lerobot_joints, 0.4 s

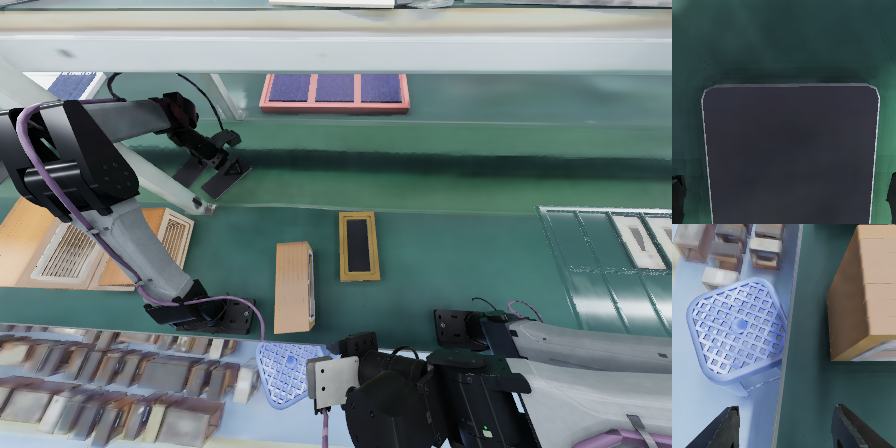R joints 102 76 42 -15 3 3, -63 17 136, -9 65 -75, 99 13 0, 40. L joints 14 131 98 -48 12 49, 466 414 28, 21 -16 -97, -58 -81 1, 89. Camera 57 9 568, 35 4 -94, 5 -100 -2
{"right_j1.pos": 101.5, "right_j2.pos": 76.0, "right_j3.pos": 42.5, "right_j4.pos": -15.4, "right_j5.pos": 2.6, "right_j6.pos": 2.9, "right_grip.pos": 45, "left_j1.pos": 14.1, "left_j2.pos": 131.0, "left_j3.pos": 98.2, "left_j4.pos": -47.5, "left_j5.pos": 11.5, "left_j6.pos": 48.7, "left_grip.pos": 99}

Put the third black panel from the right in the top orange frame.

{"right_j1.pos": 101.5, "right_j2.pos": 76.0, "right_j3.pos": 42.5, "right_j4.pos": -15.4, "right_j5.pos": 2.6, "right_j6.pos": 2.9, "right_grip.pos": 45, "left_j1.pos": 14.0, "left_j2.pos": 131.6, "left_j3.pos": 97.2, "left_j4.pos": -46.6, "left_j5.pos": 11.5, "left_j6.pos": 48.7, "left_grip.pos": 100}
